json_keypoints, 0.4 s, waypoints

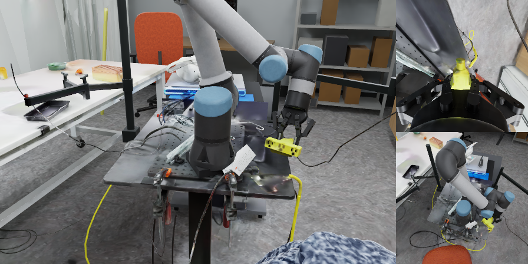R -98 -217 87, -23 34 -91, -79 -62 -3, 40. Camera -928 379 534, 87 -31 -39, -34 -94 0
{"arm": {"points": [-69.6, -257.6, 196.5, -74.2, -198.4, 88.0, -120.9, -235.1, 86.3]}}

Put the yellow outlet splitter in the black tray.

{"arm": {"points": [39.1, -266.8, 256.8, 0.9, -234.9, 147.2, -6.1, -253.9, 145.9]}}
